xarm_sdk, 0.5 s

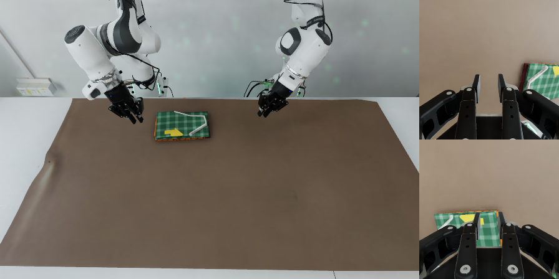R 465 -315 190, 12 31 -94, -6 -95 -31, 28. L 396 178 155, 17 -42 -89, 21 -87 45, 28. Camera 1052 -40 879, -59 0 -81, -1 100 1
right.set_servo_cartesian([464.5, -315.4, 190.3, -161.6, -5.3, -5.2])
right.set_gripper_position(274)
left.set_servo_cartesian([396.1, 178.1, 154.9, 153.1, -3.4, 15.1])
left.set_gripper_position(276)

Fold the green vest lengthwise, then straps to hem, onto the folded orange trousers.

right.set_servo_cartesian([524.4, -378.5, 181.4, -161.8, -0.8, -3.7])
left.set_servo_cartesian([417.1, 227.5, 172.4, 157.3, 0.4, 15.6])
left.set_gripper_position(270)
